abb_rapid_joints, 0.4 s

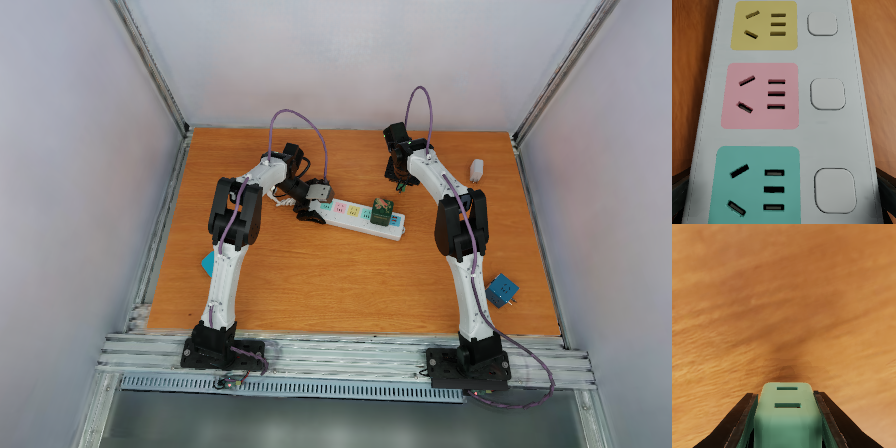R joints 19 141 123 -54 17 33, 534 -169 49, 36 -17 -92, -30 -95 6, 26. L joints -14 142 109 -54 45 88, 430 72 16, -15 -69 -71, -97 23 -2, 78. Camera -137 24 999, 47 1 -88, 4 -100 1
T_ROB_R: MoveAbsJ [19.2,141.2,123.2,-54.1,16.8,33.4], vmax, fine, tool0;
T_ROB_R: g_MoveTo 26.0;
T_ROB_L: MoveAbsJ [-14.3,142.2,109.1,-54.4,44.5,88.3], vmax, fine, tool0;
T_ROB_L: g_MoveTo 78.0;

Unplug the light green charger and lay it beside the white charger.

T_ROB_R: MoveAbsJ [11.1,133.1,113.9,-43.1,11.4,21.8], vmax, fine, tool0;
T_ROB_R: g_MoveTo 9.7;
T_ROB_L: MoveAbsJ [-14.9,143.0,108.1,-56.4,41.4,89.0], vmax, fine, tool0;
T_ROB_L: g_MoveTo 61.4;
